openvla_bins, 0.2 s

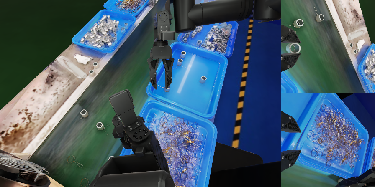R 76 -28 603, 4 97 24, -100 4 -1, 39. L -68 82 522, -35 -17 92, 87 -42 25, 23. Camera 596, 0 -52 -85

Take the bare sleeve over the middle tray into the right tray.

111 134 124 127 124 124 95 147 117 134 127 143 151 31
